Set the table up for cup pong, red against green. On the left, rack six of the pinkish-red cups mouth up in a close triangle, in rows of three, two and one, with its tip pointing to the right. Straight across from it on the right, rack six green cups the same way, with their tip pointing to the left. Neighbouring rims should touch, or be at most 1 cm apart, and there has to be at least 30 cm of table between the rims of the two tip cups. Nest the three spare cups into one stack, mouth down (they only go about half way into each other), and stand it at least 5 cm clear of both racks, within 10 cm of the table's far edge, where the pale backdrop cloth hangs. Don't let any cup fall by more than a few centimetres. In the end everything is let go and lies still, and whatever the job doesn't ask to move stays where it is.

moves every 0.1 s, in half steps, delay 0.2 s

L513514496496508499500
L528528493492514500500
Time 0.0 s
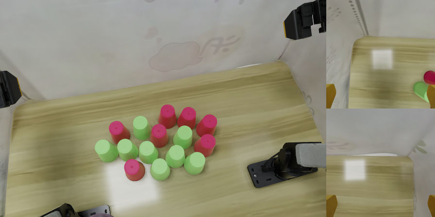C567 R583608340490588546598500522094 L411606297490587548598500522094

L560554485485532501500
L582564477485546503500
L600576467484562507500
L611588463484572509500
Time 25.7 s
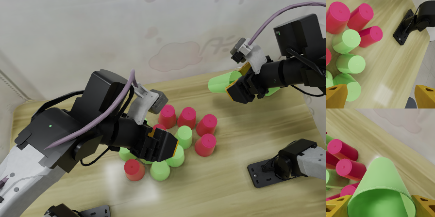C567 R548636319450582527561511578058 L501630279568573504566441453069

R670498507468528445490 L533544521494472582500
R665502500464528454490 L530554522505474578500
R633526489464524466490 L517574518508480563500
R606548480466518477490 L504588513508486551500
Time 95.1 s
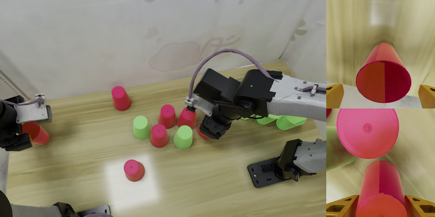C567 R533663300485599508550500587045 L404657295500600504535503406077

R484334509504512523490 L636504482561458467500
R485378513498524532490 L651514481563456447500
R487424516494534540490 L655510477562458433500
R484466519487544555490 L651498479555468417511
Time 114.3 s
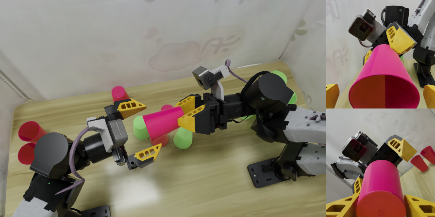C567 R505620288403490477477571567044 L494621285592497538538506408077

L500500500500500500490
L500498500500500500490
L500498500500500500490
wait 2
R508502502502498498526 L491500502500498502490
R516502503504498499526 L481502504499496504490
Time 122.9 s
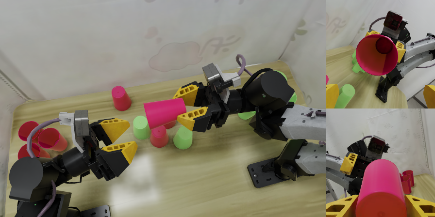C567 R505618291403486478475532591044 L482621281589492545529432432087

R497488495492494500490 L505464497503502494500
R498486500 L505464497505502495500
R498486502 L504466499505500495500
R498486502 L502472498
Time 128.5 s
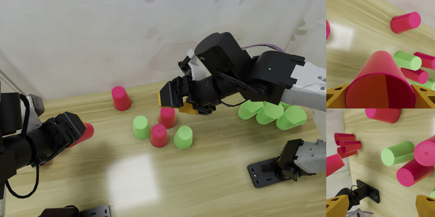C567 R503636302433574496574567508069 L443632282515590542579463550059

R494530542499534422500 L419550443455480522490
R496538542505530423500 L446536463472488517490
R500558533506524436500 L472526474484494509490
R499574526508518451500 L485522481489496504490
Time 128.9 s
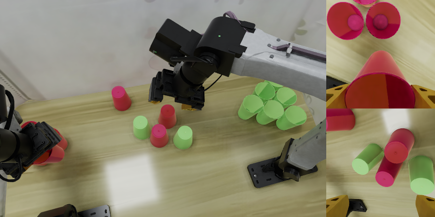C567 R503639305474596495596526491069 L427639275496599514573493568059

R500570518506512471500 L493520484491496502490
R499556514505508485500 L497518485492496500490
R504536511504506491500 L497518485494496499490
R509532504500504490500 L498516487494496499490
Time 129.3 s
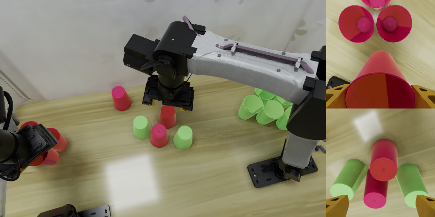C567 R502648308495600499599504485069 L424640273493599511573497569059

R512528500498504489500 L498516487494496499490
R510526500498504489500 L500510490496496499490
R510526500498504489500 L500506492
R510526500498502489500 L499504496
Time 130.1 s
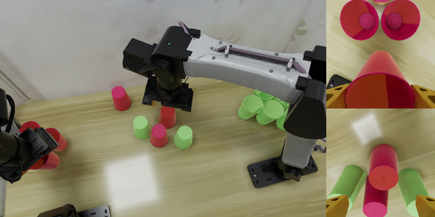C567 R502652308498600500598502483069 L424642272493599508572499569059

hold
hold
hold
R500510502 L498510502
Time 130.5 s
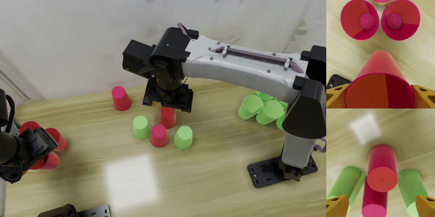C567 R502652308499600500598501482069 L424642272493599509572499570059

R500520502 L497520504
R497542504 L495548505
R497558504 L493570507
R502558502 L493584503
R504552503 L494588501
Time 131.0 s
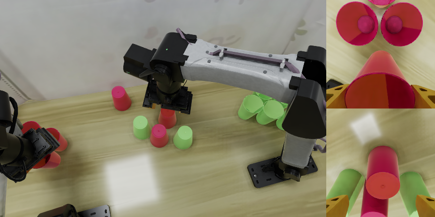C567 R502657308499600500598501482069 L423647273492599510571498571059

R502532502 L496572499494504499490
R502518502 L500554498492504498490
R499506504 L500532498494506499490
R497502504 L500518498496506499490
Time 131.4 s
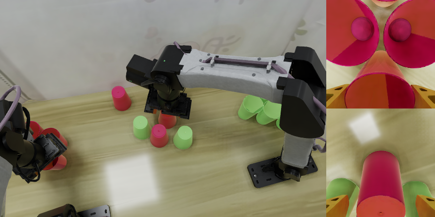C567 R503665308500600499598500482069 L422661274492599510570498572059

R497500506 L502508498
R497500506 L502506500
R497500506 L500504500
R497500504
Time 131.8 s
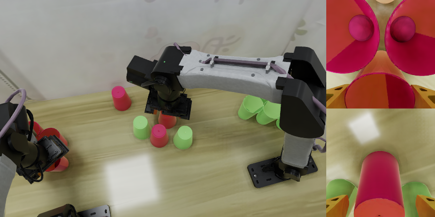C567 R503665308500600499598500482069 L422663274492599509570499571059

hold
hold
hold
hold
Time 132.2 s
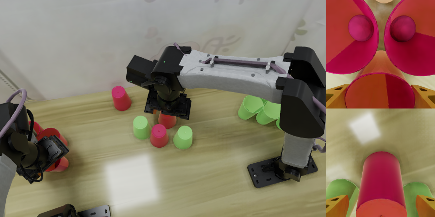C567 R502665308500600499598500482069 L422664273493599508571499570059

hold
hold
R500500500500498498465 L498480510504498501520
R500500500500498498465 L494460519508498502520
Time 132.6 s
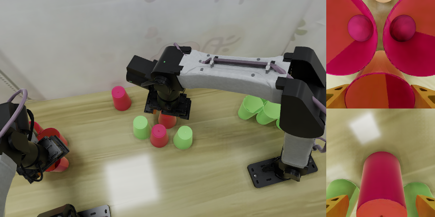C567 R502665308499600499598500482069 L422664273493599508572500570059

R487464502501498506485 L500426522510500500513
R476430506501498515490 L504396523513502498500
R475402511503500527490 L521394527521508496500
R481388513501500537490 L539402532532512492500
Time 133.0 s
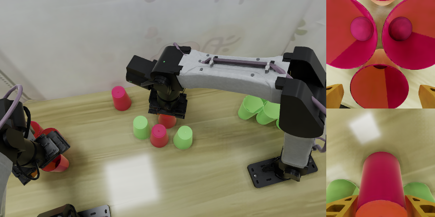C567 R502664308500600499598500482045 L422659274493599508572500570077

R501394504496500552490 L573446535547524481500
R511398498493500568490 L598484540559532471500
R515412485492494580490 L621510540567542462500
R513424476494488584490 L632520534563550457500
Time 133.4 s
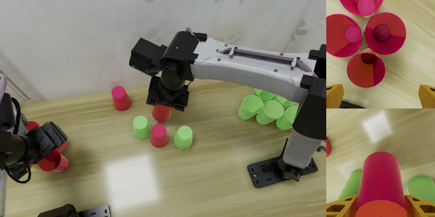C567 R500654311482598501597518481045 L426647279495596526576487563077

R509428465497478587490 L637510531566556456510
R513428456503470588490 L636502525564558455510
R515426446510460585490 L634492514562564455505
R516426438516454583490 L631482505559566457500
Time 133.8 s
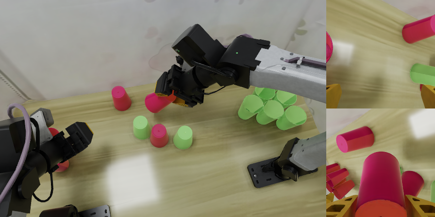C567 R501644312439579504578561485044 L443650287519576562584455531084

R519428426523448578490 L628476492557570460500
R522432417528444575490 L624468481554574464500
R527436403531438569490 L617454466551576469500
R531440396537434562490 L611446454550580475500
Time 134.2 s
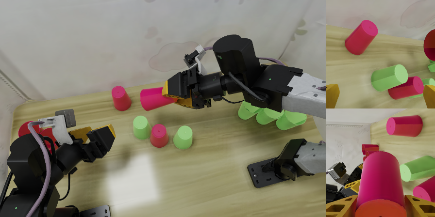C567 R502634307409542499542590508044 L460647293550541576577439481087

R532452398533438549490 L605416443552582482500
R534460409531446541490 L598394436555582488500
R527472434521460527490 L584410433544572492500
R521480453513474517490 L572434435533562496500
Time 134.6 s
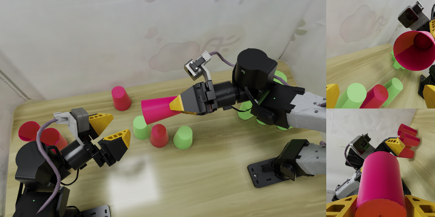C567 R503626297403514481508595531044 L473636291575510565560448439087

R516484471508484510490 L552454455518542500500
R514488478505488507490 L534464472512526500500
R512488482505490505490 L521468486508516500500
R511490484505492505490 L514472489506512499500
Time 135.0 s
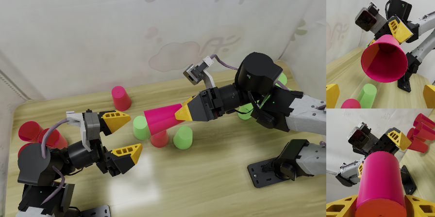C567 R505624290405506468493592538044 L484626283591497540536462415087

R511490486505494505490 L512470490508510500500
R511490488503494505490 L512470490509510498500
R508490489503496505490 L512470490509510498500
R505492493 L508476491506508499500
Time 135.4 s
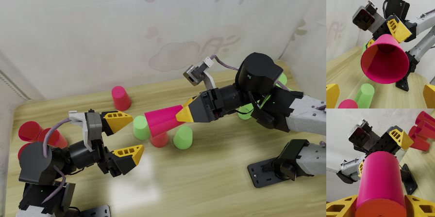C567 R506623289406506466492592538044 L485626283592497539535462414087

R505496497 L505488495
L503494496
hold
hold
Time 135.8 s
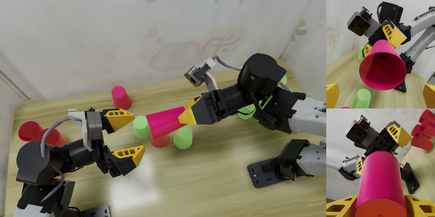C567 R507622288407504465490591539044 L486623282593495535531465412087

hold
hold
L507500503
L515500507498500502500
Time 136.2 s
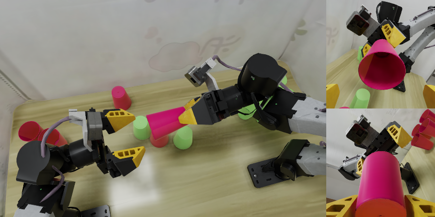C567 R507622288407504465489591539044 L486623282594495535531465412087

L529498516497498504500
L540498526497494506500
L539498530501490504500
L532498533506488503500
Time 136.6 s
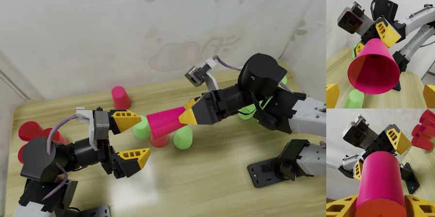C567 R507622288407504465489591539044 L489622281595496530527463411087

L517500530506486501500
L506498524506488501500
L499496518506488501500
L497496514506492499500
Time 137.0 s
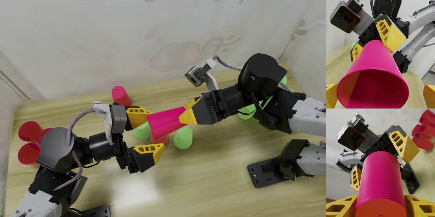C567 R507622288407504465489591539044 L496623283595500530528462412087

L496498511504492501500
L496500509504494501500
L496500509504494501500
L497500507504494501500
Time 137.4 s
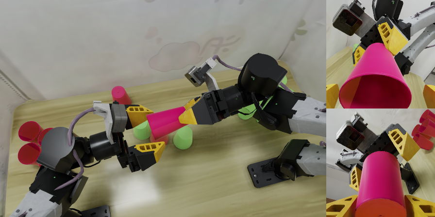C567 R507622288407504465489591539044 L496623284595499531529463412087

L497500506
L499500504
hold
hold
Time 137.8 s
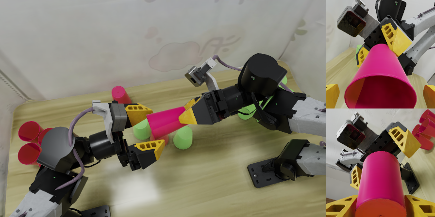C567 R507622288407504465489591539044 L496623285594499534531464412087

hold
hold
L500500498500502500461
L500500498500502500461
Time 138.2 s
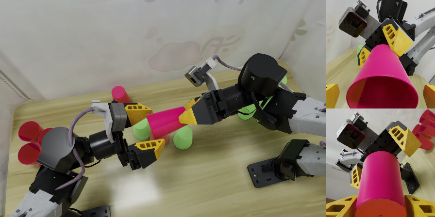C567 R507622288407504465489591539044 L496623285594499535532464412087

L500500498500502500481
L500500500498500500490
L500500500498500500490
L500500500498500500490
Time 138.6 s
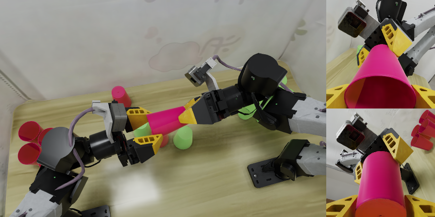C567 R507622288406504465490591539044 L496623285594499534532465412059

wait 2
R505490507504500501526 L487502504498496500490
R508480514506502503526 L474504509498492502490
R498488512509504496515 L444508528498476510490
R485498503513506486500 L421512542497464516490
R462516499528508471500 L391506558501448529490
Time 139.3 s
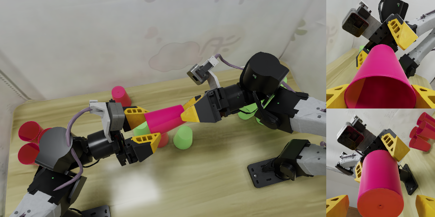C567 R508622290406505467491592539069 L495623286593499536533464413059

R442524497542510461500 L372498571503436539490
R435524501562506453500 L357498566502434551490
R436532514570504442500 L348502558500436563490
R448528526579496440500 L344506535490444573490
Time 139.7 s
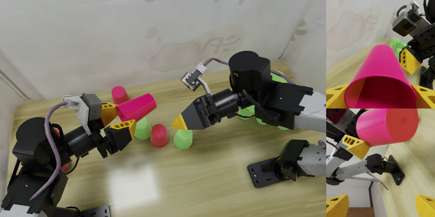C567 R504630287410530469516590541069 L476628295576521561564460434059

R455520532581488438500 L344506518482452580490
R464514538581478440505 L345506492472466582490
R470510539579470440505 L347514472460474582490
R478512540575464441500 L352516443448486577490
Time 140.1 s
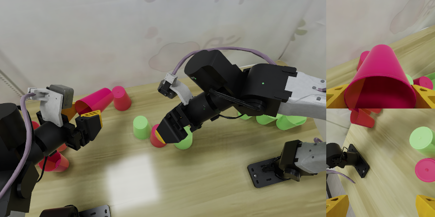C567 R499636286429567478542566562069 L455630298547548574588476460059

R480514539568460442500 L358514421441496572490
R481536537556462452500 L365514398433502560490
R481558533545466460500 L372514383427508549490
R494574521528476471500 L390520377428508533490
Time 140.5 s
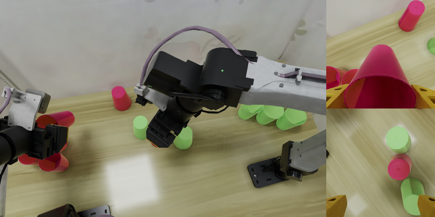C567 R497639290465593496545521587073 L430633286512586550597499478059

R500576510516482479500 L404524375431510521490
R502552502511488488500 L436532398447512510490
R507542495505490487500 L458540423459512502490
R503528493504492491500 L478532455475512501490
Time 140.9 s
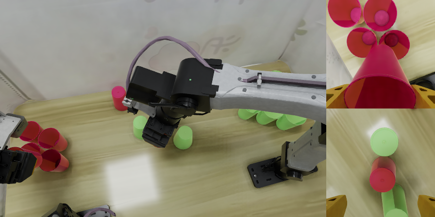C567 R496648294477597506538504592073 L414637267500599512598502479059

R500522492502494492500 L491528472484508499490
R500520492502494492500 L502522480490504498490
R498518491501494494500 L503520484493502497490
R498518491501494494500 L505518487495500495490
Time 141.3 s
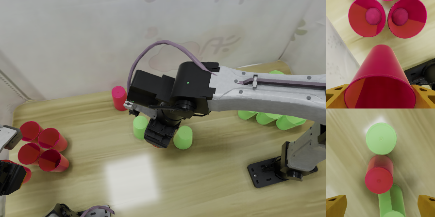C567 R497650294479597507537502593073 L409640261497600502596503474059

R500516492501496494500 L504516489495500495490
R501512496 L504516489495498495490
R500506498 L504516489495498495490
L504512491
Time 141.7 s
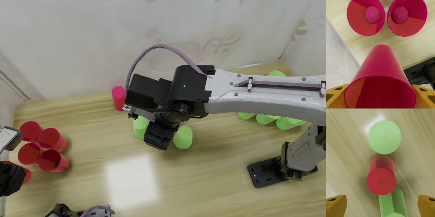C567 R497652293480598507536501593073 L409640261497600501596503473059

L503508494
L500504498
hold
hold
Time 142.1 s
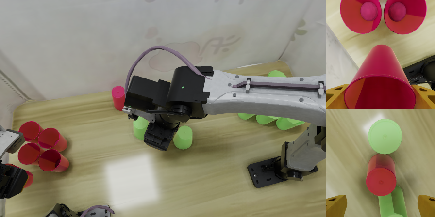C567 R497652293481598507535500594073 L409642259499600499596501473059

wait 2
R498510500 L502510502
R496520499 L501522504
R496542501 L502548509
R496558501498500500500 L504570511
R498560502 L509584508
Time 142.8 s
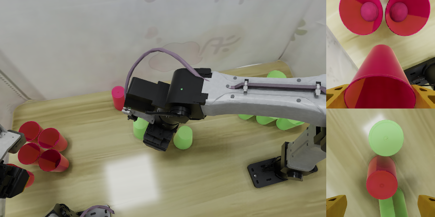C567 R496655293481598507535500594073 L409645260499600500596501474059

R502554500 L513588507
R502532500 L511570504
R502516500 L512552502
L508528502
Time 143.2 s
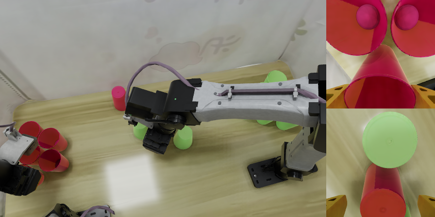C567 R495664293481598507535500594073 L409659261498600500596502473059

L508514502
L506504503
L506502503
L506502503
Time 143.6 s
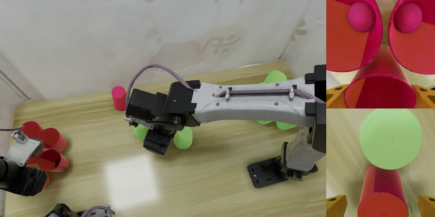C567 R496665293481598507535500594073 L409664261499600499596501474059

L505500505
L504500503
hold
hold
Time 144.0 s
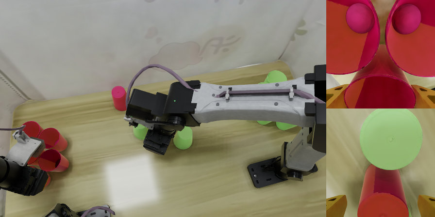C567 R496666293481598507535500594073 L410664261499600499596501474059

hold
R500500500498500500461 L492480509503502505520
R500500500498500500461 L486462518507502507520
R489464502501500506482 L492432521511500506513
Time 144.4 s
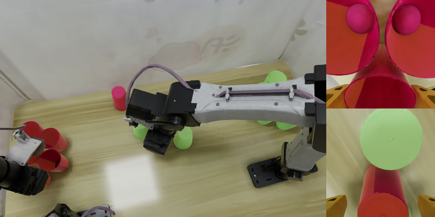C567 R496666293481598507535500594063 L410664261499600499597501474062

R478430506502500511490 L498408522515498505500
R478388506502502513490 L526414523530496502500
R476354508500506518490 L552428526545494501500
R493362505495512526490 L584446541567494493500
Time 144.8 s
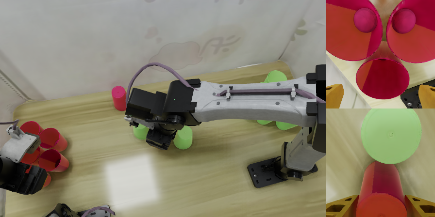C567 R496663293483598506534500594045 L410656263498600502597503474077

R510376502492518533490 L602460553582494487500
R518400500484528552490 L617476558587502472500
R519422496477534567490 L624480555587510462500
R529448489467536573490 L628478552583522451510
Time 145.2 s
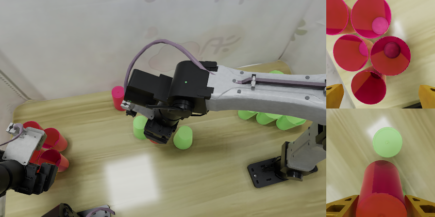C567 R495649293478597504536504593045 L419648268494595531596514477077

R534464482459534575490 L632474544576532446510
R535466476454526577490 L633468538568542442505
R536464472454518579490 L635464530561552441500
R534456472454508579490 L631464519548562440500
